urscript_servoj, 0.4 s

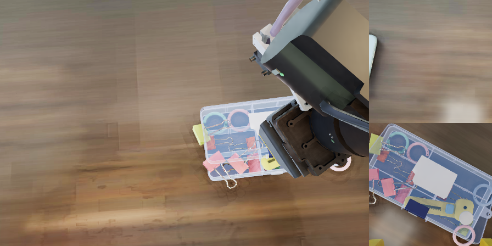R joints 51 76 63 -54 12 17, 220 -95 172, 40 17 -90, 51 -86 7, 51. L joints 14 76 97 -84 7 12, 270 354 322, 48 -1 -88, -1 -100 1, 94. Camera 12 17 707, 37 1 -93, -7 -100 -4
servoj([0.8831, 1.3348, 1.1042, -0.9348, 0.2146, 0.2898]) # right
rq_move(118) # right
servoj([0.2379, 1.3217, 1.6981, -1.4629, 0.1272, 0.2140]) # left
rq_move(0) # left

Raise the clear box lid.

servoj([0.9213, 1.3412, 1.0500, -0.9004, 0.2928, -0.4749]) # right
rq_move(119) # right
